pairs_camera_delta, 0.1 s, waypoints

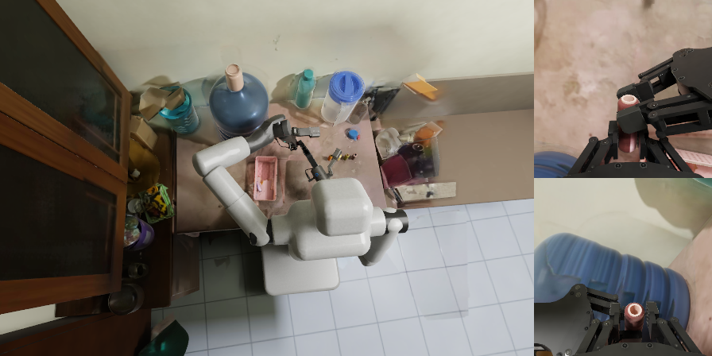R 162 -163 1324, -47 -84 26, 33 10 94, 25. L 135 -162 1332, 33 10 94, 8 99 -14, 17. Camera 1419, 0 -29 -96

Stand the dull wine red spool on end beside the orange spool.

R: position x=+0 y=+0 z=+1 rotation rx=+0.4 ry=+0.5 rz=+0.4 grip=-19 | L: position x=+0 y=+0 z=+0 rotation rx=+0.0 ry=+0.1 rz=+0.1 grip=-13
